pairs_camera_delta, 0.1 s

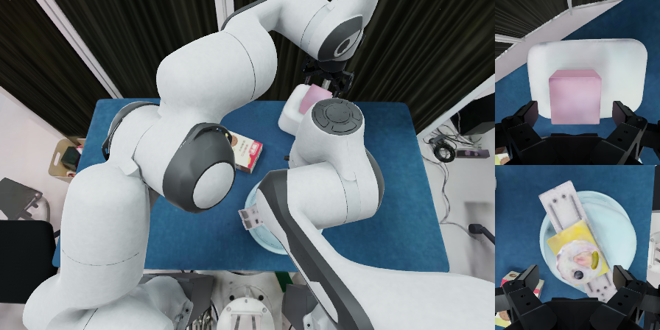R 125 52 673, 1 37 93, -8 93 -37, 85. L 218 -228 800, 1 38 93, 84 49 -21, 85. Camera 858, -1 -37 -93

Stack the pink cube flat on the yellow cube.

R: position x=+0 y=+0 z=+0 rotation rx=+0.0 ry=+0.0 rz=+0.1 | L: position x=+0 y=+0 z=+3 rotation rx=+0.5 ry=-0.2 rz=-0.4
